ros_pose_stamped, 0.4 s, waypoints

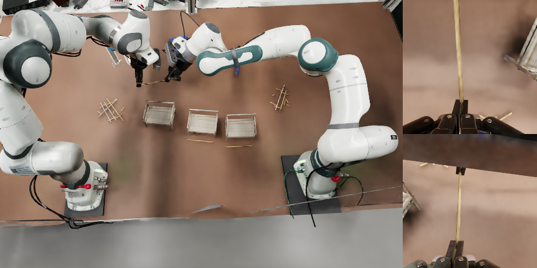R 448 146 98, -17 62 -76, 98 17 -8, 4. L 425 286 99, -30 21 -93, -95 -15 27, 4. Camera -224 12 1145, 34 -2 -94, -5 -100 0
right_pose: {position: {x: 0.4484, y: 0.1456, z: 0.0978}, orientation: {x: -0.616, y: -0.709, z: -0.190, w: 0.287}}
right_gripper: {position: 0.0037}
left_pose: {position: {x: 0.4255, y: 0.2856, z: 0.0989}, orientation: {x: 0.737, y: -0.650, z: -0.185, w: 0.022}}
left_gripper: {position: 0.0036}

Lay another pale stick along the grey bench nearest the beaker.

right_pose: {position: {x: 0.3657, y: 0.1055, z: 0.0489}, orientation: {x: -0.731, y: -0.577, z: -0.159, w: 0.327}}
right_gripper: {position: 0.0002}
left_pose: {position: {x: 0.3850, y: 0.2473, z: 0.0493}, orientation: {x: 0.610, y: -0.743, z: -0.269, w: 0.068}}
left_gripper: {position: 0.0003}
